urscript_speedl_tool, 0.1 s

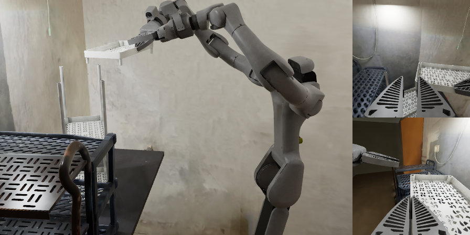R -163 331 1771, -37 37 -85, -92 1 40, 3. L -164 274 1612, -93 31 21, 22 -1 97, 35. Base. Camera 969, 0 34 94, 100 0 0

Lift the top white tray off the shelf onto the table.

speedl(in_tool([0.009, 0.223, 0.003, -0.60, 0.00, 0.25]), a=5) # right
rq_move(255) # right
speedl(in_tool([0.019, -0.001, -0.015, 0.01, 0.04, 0.01]), a=5) # left
rq_move(178) # left
set_base([0.000, 0.000, 0.00])
